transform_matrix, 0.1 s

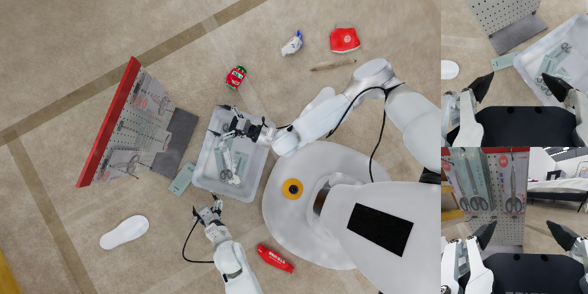R 548 -143 376, 100 2 -4, 2 -100 -1, 95. L 462 189 229, 52 -29 -80, -53 -84 -3, 95. Camera 465 -18 1184, 1 -4 -100, -93 -37 0
right matrix: 0.043 0.017 0.999 0.548 -0.007 -1.000 0.017 -0.143 0.999 -0.008 -0.043 0.376; gripper: 0.095
left matrix: 0.669 -0.535 0.517 0.462 -0.448 -0.844 -0.294 0.189 0.594 -0.035 -0.804 0.229; gripper: 0.095

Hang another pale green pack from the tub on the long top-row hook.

right matrix: 0.113 0.008 0.994 0.540 -0.001 -1.000 0.008 -0.177 0.994 -0.001 -0.113 0.366
left matrix: 0.656 -0.607 0.448 0.457 -0.520 -0.794 -0.315 0.160 0.547 -0.026 -0.837 0.210
